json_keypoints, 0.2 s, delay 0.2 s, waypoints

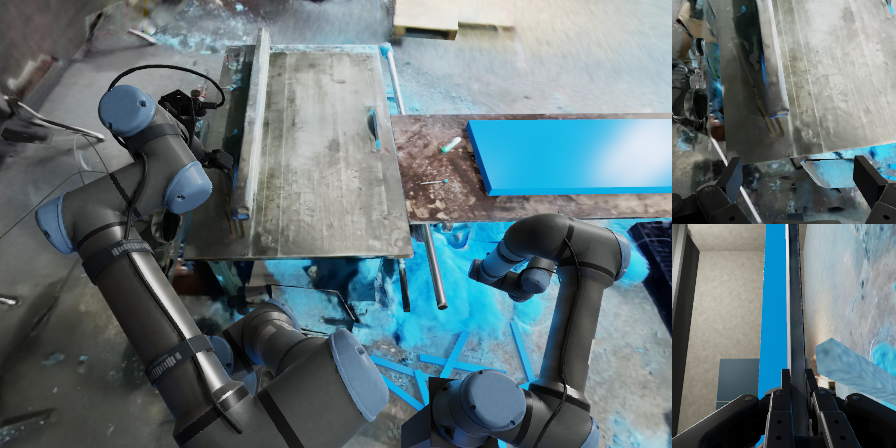R 668 -695 666, 89 -46 0, -1 0 -100, 13. L 375 360 1088, 46 -2 -89, 1 -100 2, 88. Camera -179 24 1732, 56 4 -83, 10 -99 2
{"right": {"points": [561.7, -640.4, 666.4, 668.6, -695.1, 682.5, 668.4, -695.2, 649.2]}, "left": {"points": [319.8, 361.7, 1194.7, 375.5, 305.8, 1089.5, 374.8, 413.3, 1087.0]}}

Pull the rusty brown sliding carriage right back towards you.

{"right": {"points": [554.1, -642.6, 666.0, 661.3, -696.5, 675.9, 661.2, -696.6, 655.9]}, "left": {"points": [319.8, 361.7, 1194.8, 375.5, 305.8, 1089.6, 374.8, 413.3, 1087.1]}}
